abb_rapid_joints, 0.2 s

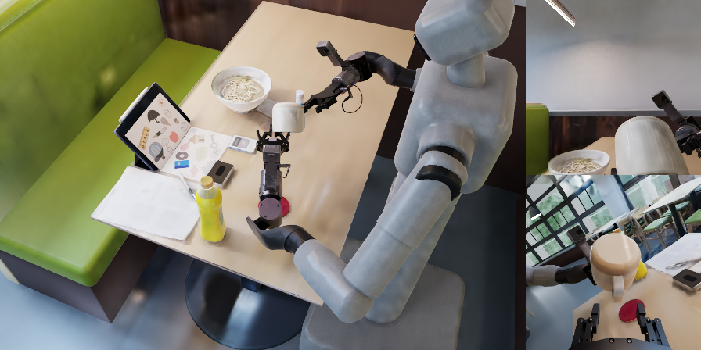R joints -14 34 6 -107 47 31 64, 347 -130 197, 31 95 0, 82 -27 -50, 47. L joints -23 42 54 -89 -56 -27 -37, 420 -1 200, 32 -91 26, -95 -32 2, 6. Camera 90 895 1090, 25 -61 -75, -93 -37 0
T_ROB_R: MoveAbsJ [-13.9,33.7,6.5,-106.7,47.0,30.6,64.1], vmax, fine, tool0;
T_ROB_R: g_MoveTo 47.3;
T_ROB_L: MoveAbsJ [-23.1,41.9,53.7,-88.7,-55.9,-27.4,-36.6], vmax, fine, tool0;
T_ROB_L: g_MoveTo 6.0;

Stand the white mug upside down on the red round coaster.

T_ROB_R: MoveAbsJ [-12.8,34.1,5.2,-105.9,47.2,30.4,64.3], vmax, fine, tool0;
T_ROB_R: g_MoveTo 46.6;
T_ROB_L: MoveAbsJ [-23.0,41.8,53.2,-88.5,-56.3,-28.6,-36.8], vmax, fine, tool0;
T_ROB_L: g_MoveTo 0.0;
